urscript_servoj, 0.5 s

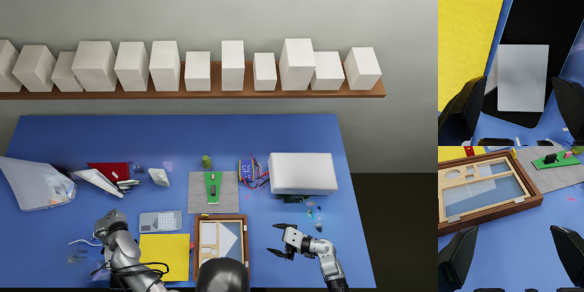R joints -4 -64 -1 -11 38 5 64, 226 -156 93, 26 82 -50, 95 -31 -1, 74. L joints -90 68 -126 58 106 -79 64, 161 364 33, -34 -13 -93, -32 95 -2, 65. Camera 49 15 1095, 46 2 -89, 4 -100 -1
servoj([-0.0703, -1.1230, -0.0183, -0.1970, 0.6569, 0.0942, 1.1208]) # right
rq_move(23) # right
servoj([-1.5772, 1.1870, -2.2054, 1.0088, 1.8452, -1.3807, 1.1140]) # left
rq_move(54) # left

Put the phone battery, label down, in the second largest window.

rq_move(21) # right
servoj([-1.4843, 1.1335, -2.2017, 1.1145, 1.8327, -1.3421, 1.1384]) # left
rq_move(52) # left
